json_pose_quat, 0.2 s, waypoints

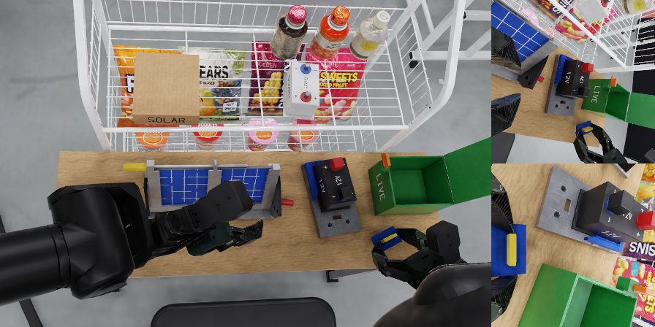R 262 -251 -65, 56 25 -79, 40 -92 0, 60. L 295 68 78, 27 -70 -67, -93 -36 1, 32. Camera 133 204 854, 31 -15 -94, -5 -99 14
{"right": {"position": [0.262, -0.251, -0.065], "rotation": [0.067, -0.925, -0.194, -0.319], "gripper": 0.060}, "left": {"position": [0.295, 0.068, 0.078], "rotation": [0.233, 0.755, -0.513, 0.335], "gripper": 0.032}}

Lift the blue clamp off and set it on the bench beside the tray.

{"right": {"position": [0.261, -0.253, -0.071], "rotation": [0.065, -0.926, -0.197, -0.317], "gripper": 0.048}, "left": {"rotation": [0.233, 0.755, -0.514, 0.335]}}
